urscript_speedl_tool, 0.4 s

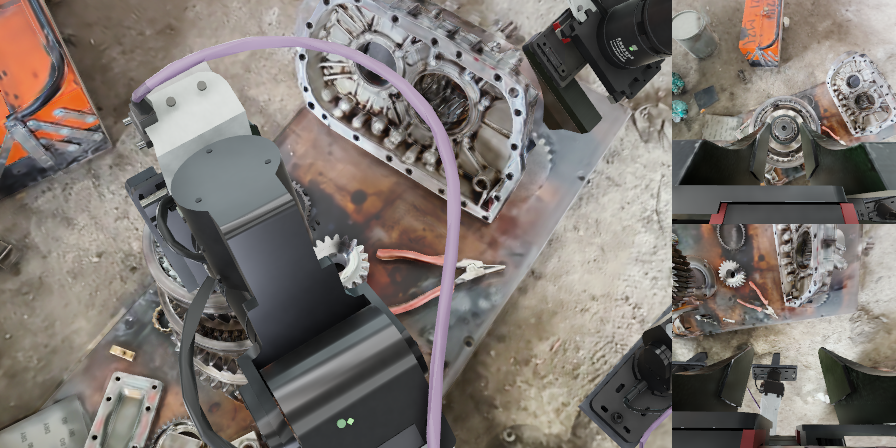R 250 630 414, -34 88 34, 70 0 71, 87. L -102 511 232, -47 47 74, 84 0 54, 40. Camera 1049, 0 92 39, 100 0 0

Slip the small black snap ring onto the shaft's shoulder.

speedl(in_tool([0.000, 0.000, 0.000, 0.00, 0.00, 0.00]), a=5) # right
rq_move(0) # right
speedl(in_tool([-0.018, 0.002, 0.013, 0.00, 0.00, -0.01]), a=5) # left
rq_move(157) # left
